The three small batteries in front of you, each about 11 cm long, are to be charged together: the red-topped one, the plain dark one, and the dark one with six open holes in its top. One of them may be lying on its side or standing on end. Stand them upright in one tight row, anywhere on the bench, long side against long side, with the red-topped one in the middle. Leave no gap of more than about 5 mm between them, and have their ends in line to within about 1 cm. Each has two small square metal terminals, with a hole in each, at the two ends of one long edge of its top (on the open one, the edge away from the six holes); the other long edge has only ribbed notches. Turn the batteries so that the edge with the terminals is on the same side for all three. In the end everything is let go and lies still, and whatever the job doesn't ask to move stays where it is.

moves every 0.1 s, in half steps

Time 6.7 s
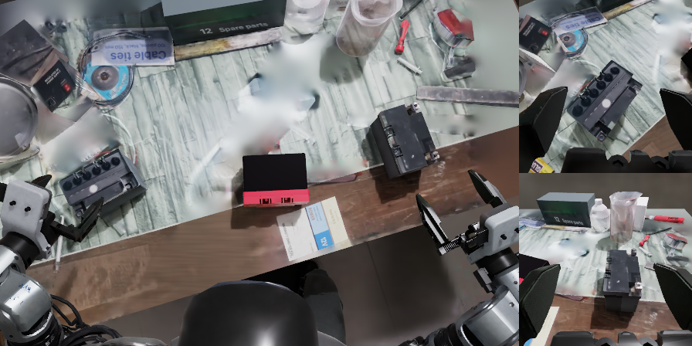C579 R569668277459525588591507540082e561677209 L434672274532560573592498461082e431670213

L530506507500516503500
L562512517498532504500
L601518525500552507500
L622524527499562508500
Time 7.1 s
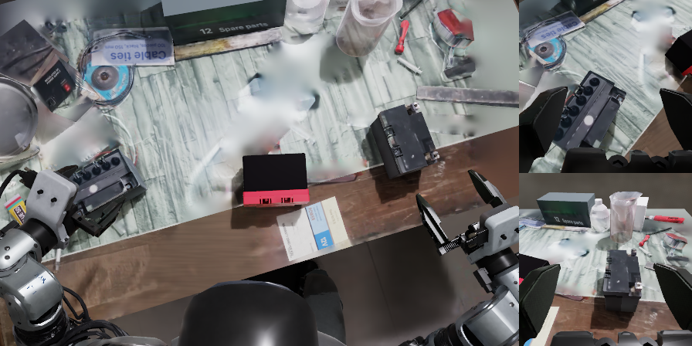C579 R569668277459525588591507540082e561677209 L445674277544561566583500444082e431670217

L638530525501570512500e501498542
L643534519501570512500e503494548
L650538511504572509500
L654540506508570507500
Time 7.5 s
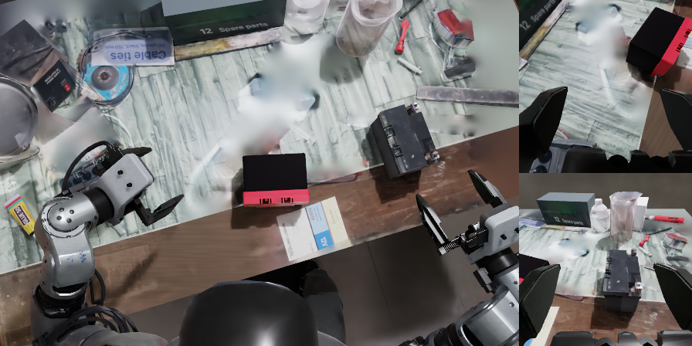C579 R569668277459525588591507540082e561677209 L469679281564563545553506416082e433671225

L655546495512568506500
L657550487515566504500
L643548482518558501500
L633544479520552500500
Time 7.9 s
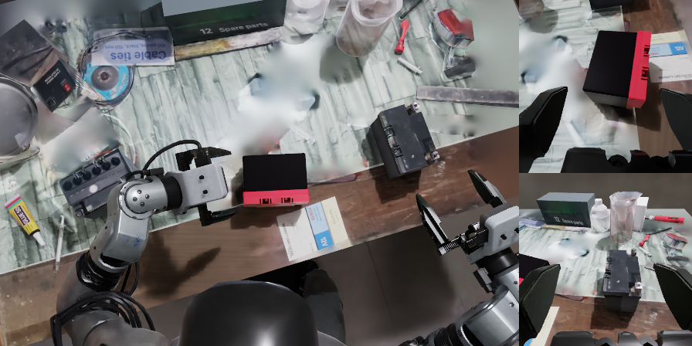C579 R569668277459525588591507540082e561677209 L495687279576560524519514403082e439674233

L602534480517538500500
L578524485513528501500
L541512492508516501500
L519502499507508500500
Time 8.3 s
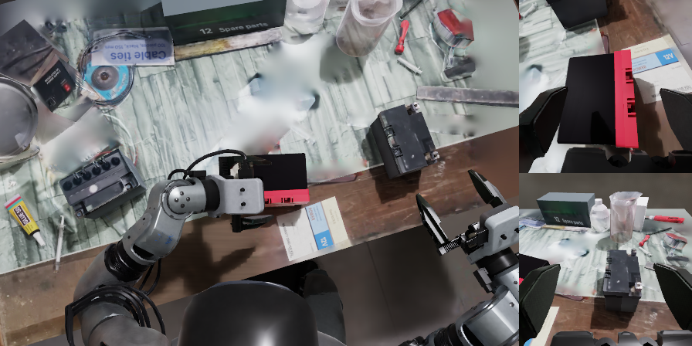C579 R569668277459525588591507540082e561677209 L507691276579559515504519402082e444676236

L504496502
L502494503
L504492505
L502494503
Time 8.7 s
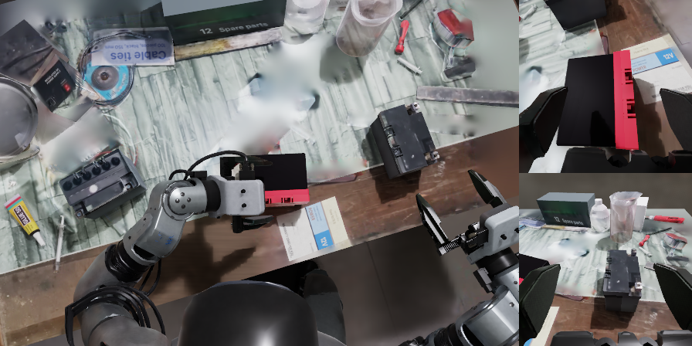C579 R569668277459525588591507540082e561677209 L507691276579559515504520402082e444676236

L502494503
L501496502
L503496500
L503496500
hold
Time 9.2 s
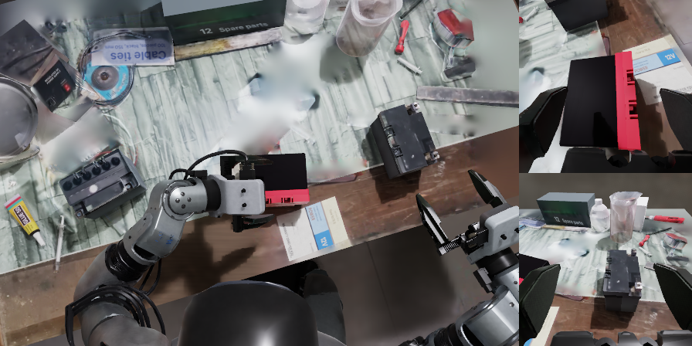C579 R569668277459525588591507540082e561677209 L507691276579559516504521402082e444676236

hold
hold
L499512508500498500500
L499526516500494500500
L506542515
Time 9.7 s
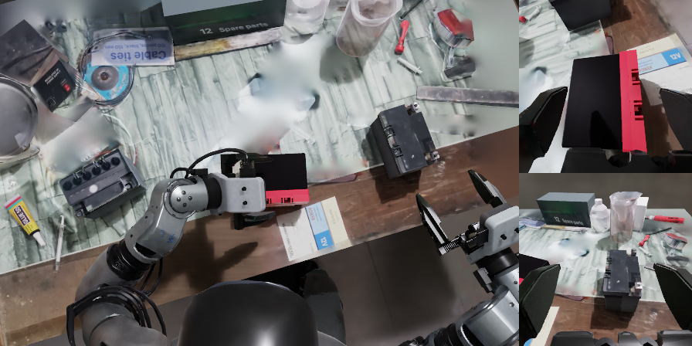C579 R569668277459525588591507540082e561677209 L508693278579558518505522403082e444677236

L515550511
L511538519
L503526528
L497514522490500500500
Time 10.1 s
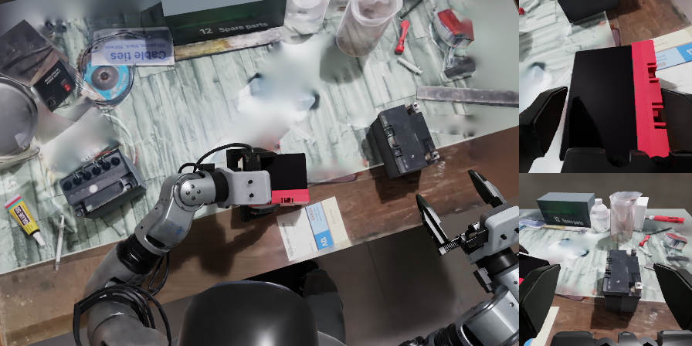C579 R569668277459525588591507540082e561677209 L510698282579559518506522403082e447678236

L499514508482500499500
L492518506480496503500
L485520506484492505500
L480526507486490508500
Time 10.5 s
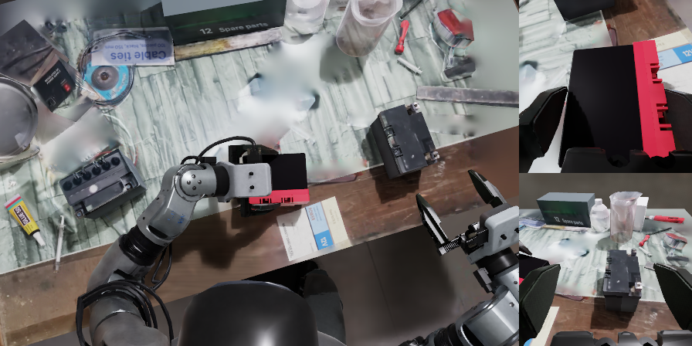C579 R569668277459525588591507540082e561677209 L510699282580559512504515401082e448677239

L478530507489488508500
L475532506488488511500
L475534506488486511500
L473536507488486511500
L470540507488484514500
L466544508486484515500
L464548509486482515500
L464548509486482515500
L464546509486482515500
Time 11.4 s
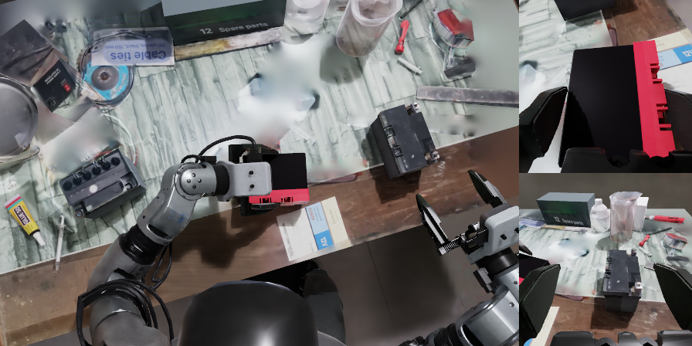C579 R569668277459525588591507540082e561677209 L510699282580559512504515401082e448677239

L464546509486482515500
L464546509486482515500
L464546509486482515500
L464546509486482515500
L465546506486482515500
L465546506486482515500
L465546506486482515500
L466546508486482515495
L464546509485482516495
L464544509483482515495
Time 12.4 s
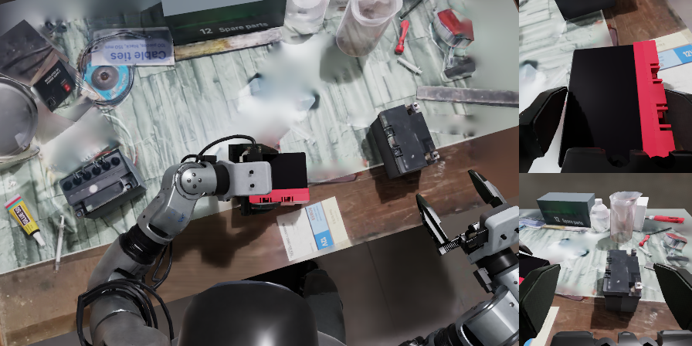C579 R569668277459525588591507540082e561677209 L510699282580559512504514401082e448677239

L464544509483482515507
L464544509481482514500
L464542509478482514500
L465540510475482513500
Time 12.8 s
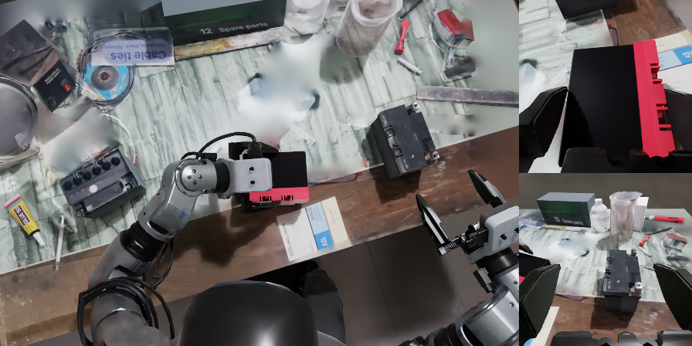C579 R569668277459525588591507540082e561677209 L510698283579560510504512401082e449677240

L465538510474482512500
L465538510471484511500
L467536509469484513500
L467536512464484512500
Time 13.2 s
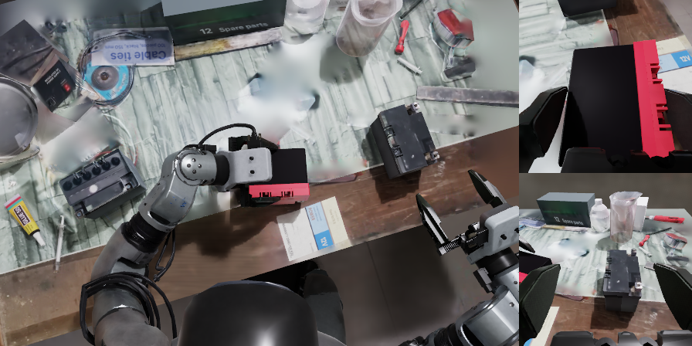C579 R569668277459525588591507540082e561677209 L510697284579561506504504400082e450675244

L468536514461484511500
L469536515453486510500
L470536517450486510500
L471534519447486509500
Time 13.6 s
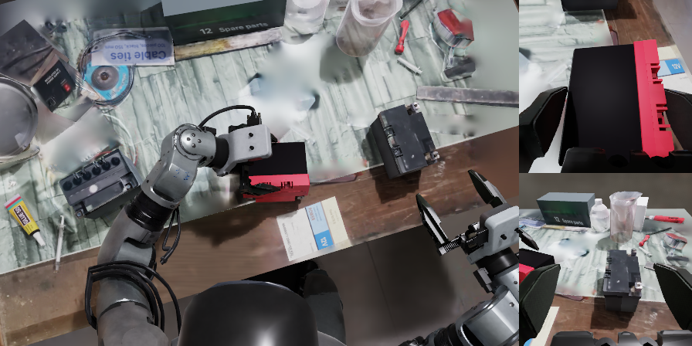C579 R569668277459525588591507540082e561677209 L510696288579560494504485401082e454671250

L471534519446486507500
L474536519446488507500
L476536518448490506500
L478534514459492508500
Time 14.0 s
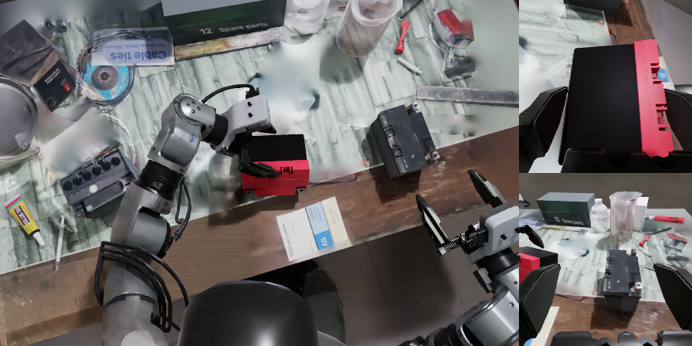C579 R569668277459525588591507540082e561677209 L509695293580557481505462408082e460664258

L478532511470492507500
L481516519493494508500
L485502526511494505500
L484492539526494505500
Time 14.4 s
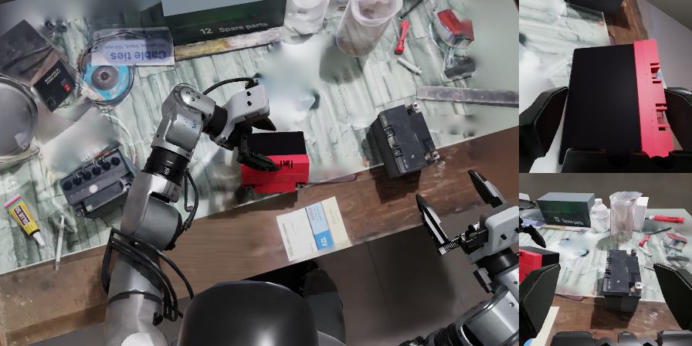C579 R569668277459525588591507540082e561677209 L509695295581555478504457410081e463660260

L485482553539494506500
L485480561544492505500
L488480558544494505500e485480506
L491484552541498505507e489482505
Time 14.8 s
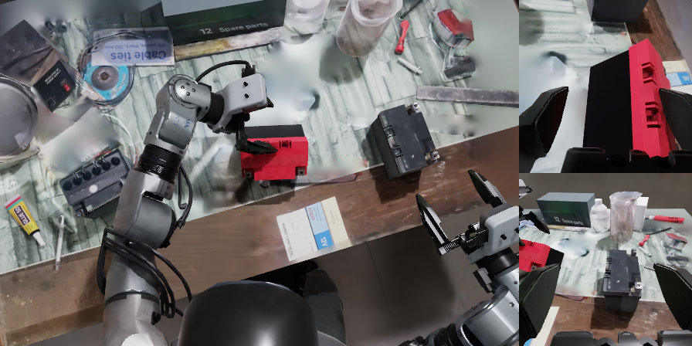C579 R569668277459525588591507540082e561677209 L507692304580560494507480402080e462658261

L493488545538500504500
L502486533532502499507
L503484530529502499500
L499472523524502499514
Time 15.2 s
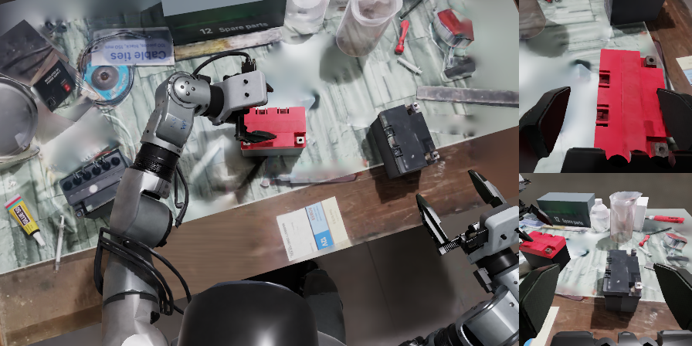C579 R569668277459525588591507540082e561677209 L507690309579561504506498400077e461657261

L499460518523500501505
L502444509514500499500
L503440500502500499500
L500448497490500497500
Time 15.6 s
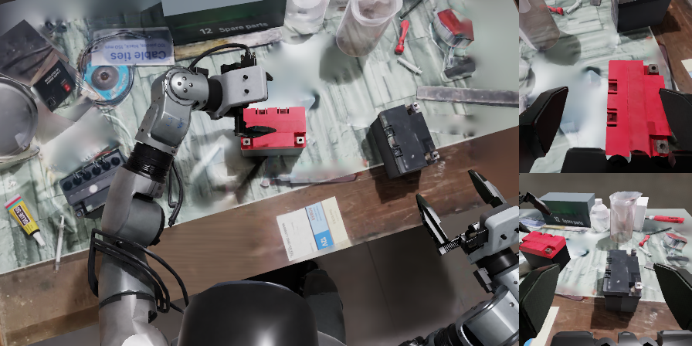C579 R569668277459525588591507540082e561677209 L507683310578561508506505400081e459656261

L502456496485500496500
L499476498488498497500
L498488501493498498500
L500492500
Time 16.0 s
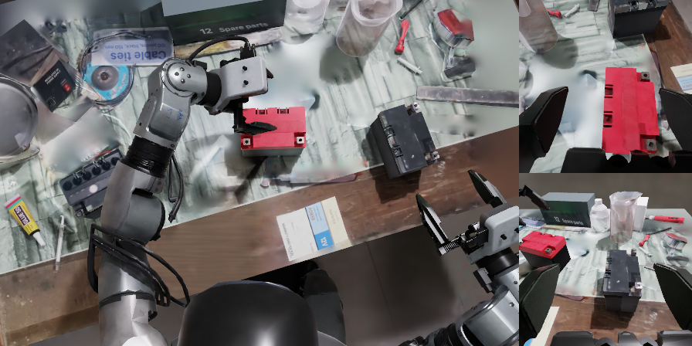C579 R569668277459525588591507540082e561677209 L507680310579562505506499400081e459653262

L501492502
L501490502
L501490502
L503492500
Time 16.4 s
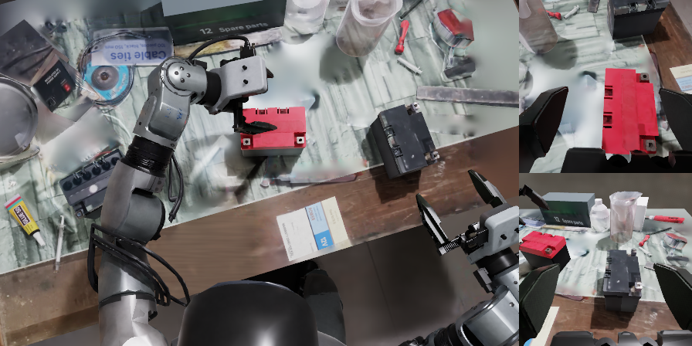C579 R569668277459525588591507540082e561677209 L507679310579561504506499400081e459653263

L501496502
hold
hold
hold
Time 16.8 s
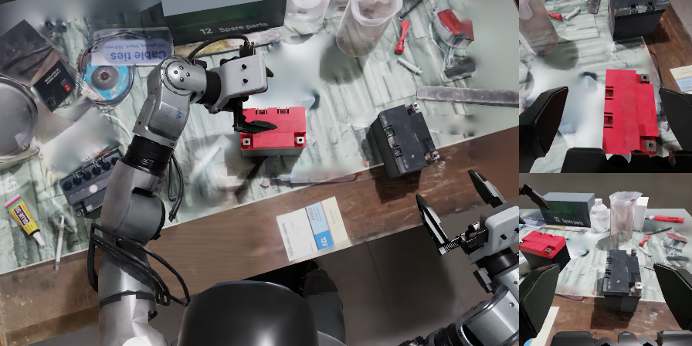C579 R569668277459525588591507540082e561677209 L507679310579561505506499400081e459653262

hold
L490514490500500510500
L480530480498502521500
L472548469496502532500
L466558468498502538500
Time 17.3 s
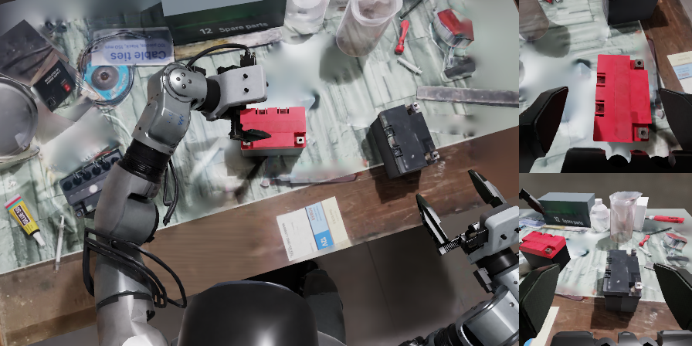C579 R569668277459525588591507540082e561677209 L504683306572569502505498400081e457654262

L469550471498502534500
L476540478500502527500
L485524489499500516500
L489514495500498510500
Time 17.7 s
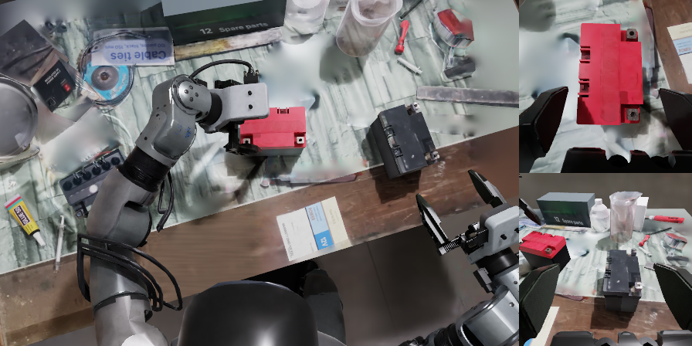C579 R569668277459525588591507540082e561677209 L502689303563578501503498400081e454655260

L493508500
L493506500
L494504502
L494504502
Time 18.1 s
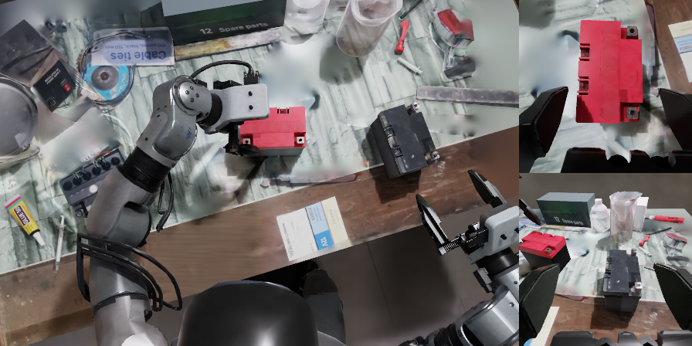C579 R569668277459525588591507540082e561677209 L501689303562579501504498400081e454655260

L496504501
L497504500
hold
hold
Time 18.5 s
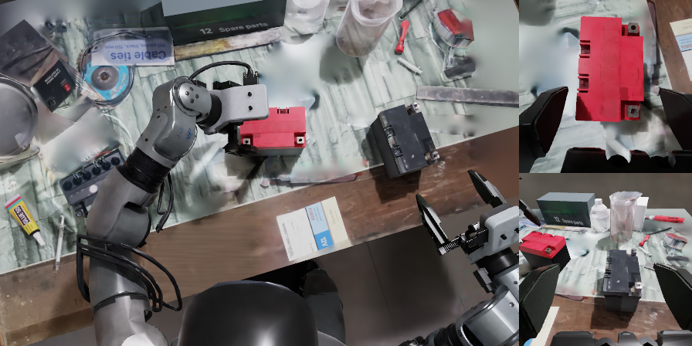C579 R569668277459525588591507540082e561677209 L501690303561579502505499400081e454656260

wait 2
L504508502
L510518503
L512526503
L516530501
L517532503
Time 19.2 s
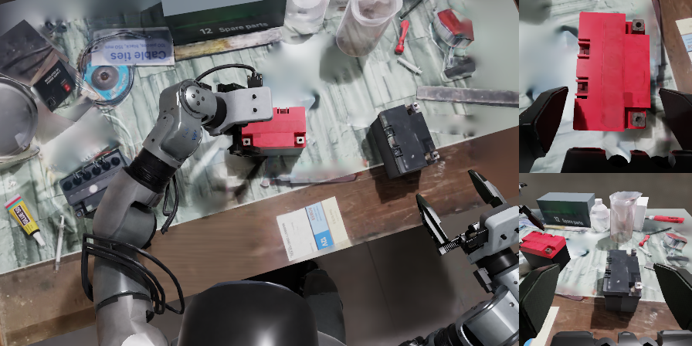C579 R569668277459525588591507540082e561677209 L503694303561579502505499400081e456657260

L520534503
L518534501
L518534501
L517530500
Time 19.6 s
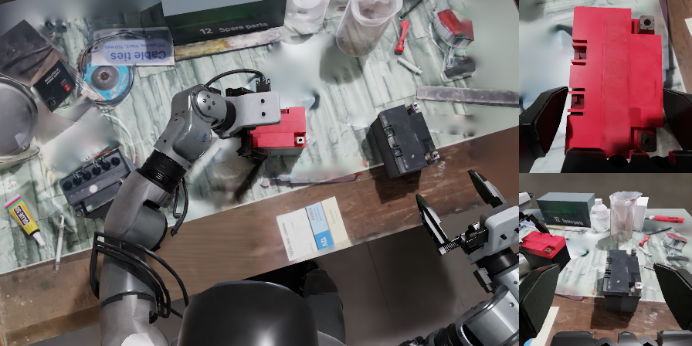C579 R569668277459525588591507540082e561677209 L506699304561579502505499400081e459659260

L516526501
L510516500500500500460
L506508498500500500460
L503502498499502498460
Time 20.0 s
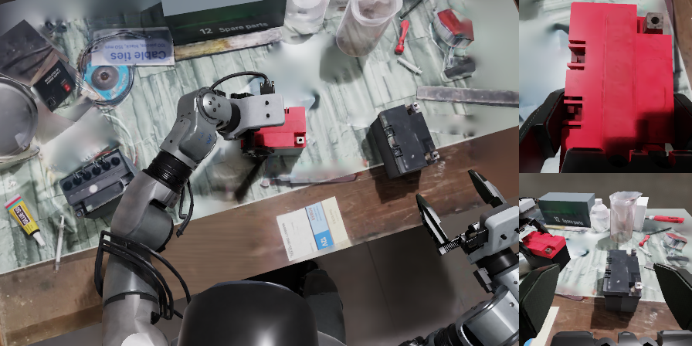C579 R569668277459525588591507540082e561677209 L507701304561579502505499400069e461660260

L503502498499502498460
L503504498499502498460
L503488498
L503474498
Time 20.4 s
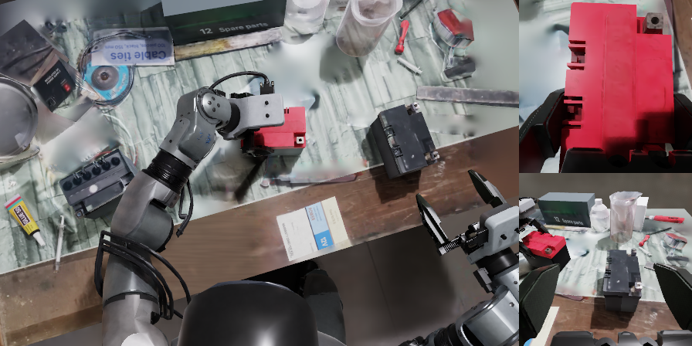C579 R569668277459525588591507540082e561677209 L507701304561579502505499400069e461660260

L503460498
L504446499
L510448503504504495490
L518452507507506492490
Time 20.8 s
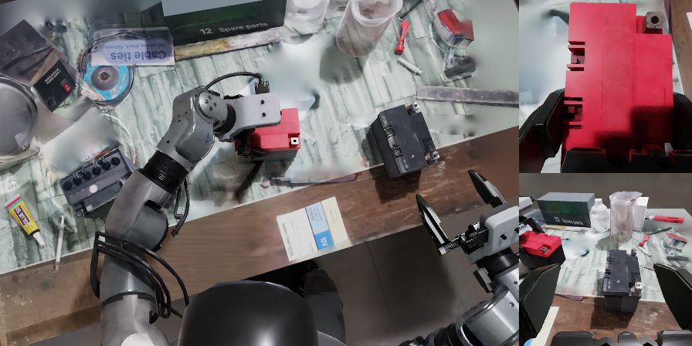C579 R569668277459525588591507540082e561677209 L504700302557582500509494401069e460659260

L524456509510508490490
L524456509510508490490
L525456511510508490490
L524458509510508490490
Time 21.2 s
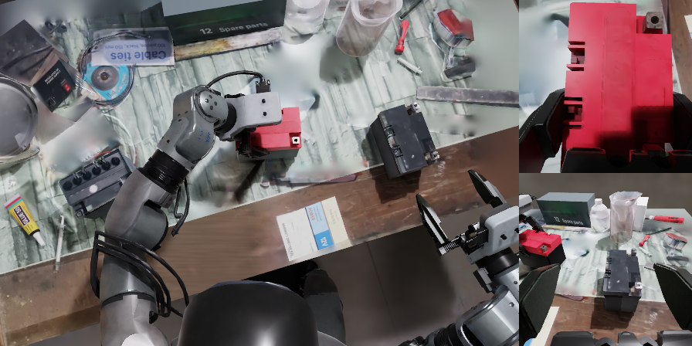C579 R569668277459525588591507540082e561677209 L505698303558581501508495400069e460659260

L520464510508508491490
L514478505505506494490
L507490502
hold
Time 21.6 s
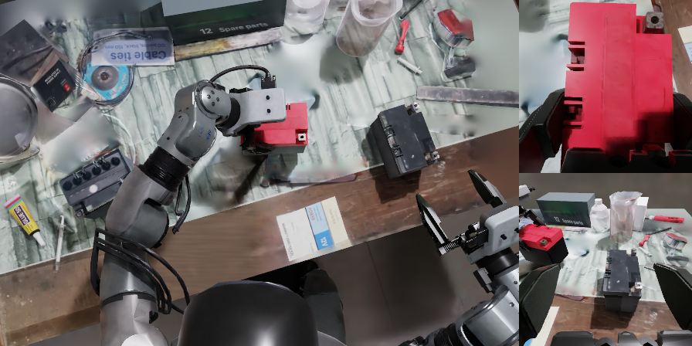C579 R569668277459525588591507540082e561677209 L507695303561579501504498400069e460657261

hold
hold
L496500508500484500490
L492500513500470500490
L488500521501454502490
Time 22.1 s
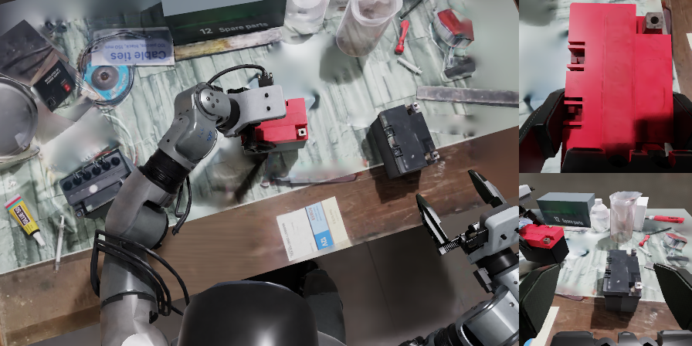C579 R569668277459525588591507540082e561677209 L507695305560579508516498401069e460659260

L486500525500444500490
L484498529501436502490
L485498531503436500490
L484494529503436500490
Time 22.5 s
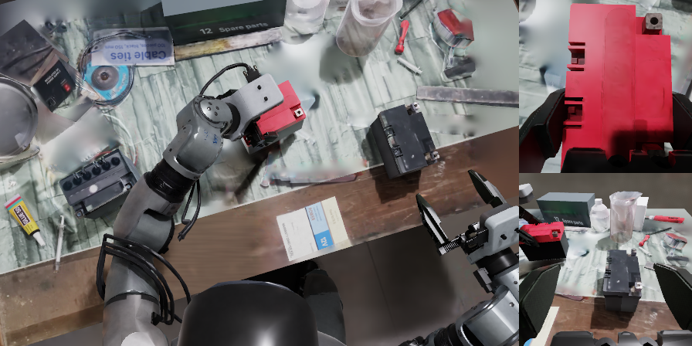C579 R569668277459525588591507540082e561677209 L505696309553580528551497414069e462662259

L481496531504436502490
L476494535504436505490
L474494536504436505490
L471494539506434505490
